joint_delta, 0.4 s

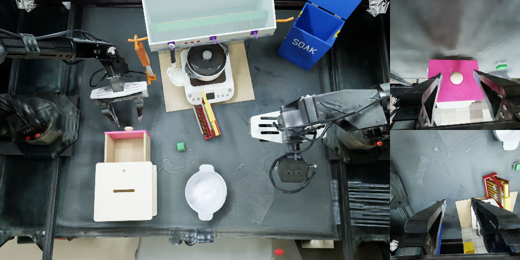R joints 10 -12 18 0 82 -79, -48 -174 205, 1 1 -100, 0 100 1, 43. L joints 32 4 45 -40 64 -46, 6 209 61, -63 -11 -77, 20 -98 -2, 54. Camera -177 14 870, 20 0 -98, 2 -100 0

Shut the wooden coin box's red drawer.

R500500500500500500501 L427479539450456478501
